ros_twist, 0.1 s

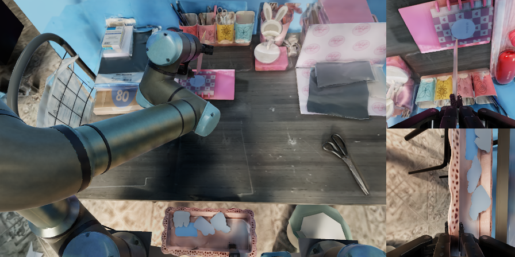R 42 -32 -36, 74 5 -67, 67 0 74, 11. L 639 72 217, 68 -18 -71, 25 97 0, 2. Camera 17 -2 863, 44 11 -89, 5 -99 -10

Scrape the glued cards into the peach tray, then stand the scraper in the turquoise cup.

right_twist: {linear: {x: -0.001, y: 0.003, z: 0.060}, angular: {x: 0.00, y: 0.00, z: 0.00}}
right_gripper: {position: 0.000}
left_twist: {linear: {x: 0.000, y: 0.000, z: 0.000}, angular: {x: 0.00, y: 0.00, z: 0.00}}
left_gripper: {position: 0.000}
